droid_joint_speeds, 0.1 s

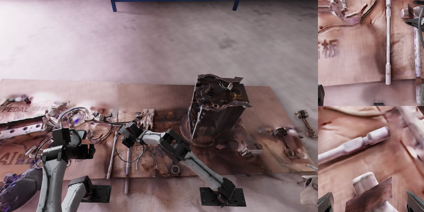R joints 54 163 117 -1 -9 -10, 355 214 54, 26 64 -72, 93 -38 -1, 74. L joints 16 45 40 -62 7 15, 178 359 295, 42 0 -91, 0 -100 0, 98. Camera -131 -46 1134, 57 3 -82, 3 -100 -2

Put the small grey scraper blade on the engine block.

[0.00, 0.05, 0.05, 0.00, 0.00, 0.00, 0.24, 0.00, 0.00, 0.00, 0.00, 0.00, 0.00, 0.00]
